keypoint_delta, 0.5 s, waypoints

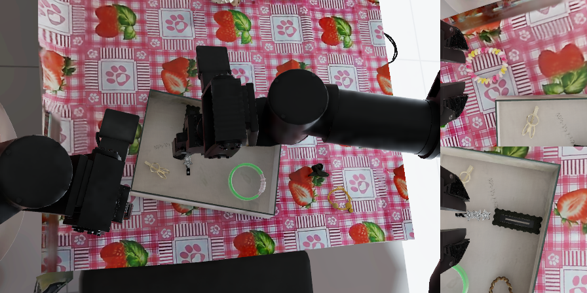R 143 788 175, 1 100 0, 100 -1 7, 23. L -24 791 66, 0 100 0, 98 0 -19, 26. Camera 858, 23 95 23, 97 -23 0

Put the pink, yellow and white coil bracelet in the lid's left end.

R573489486483497499487501526 L514520513496501501505501500
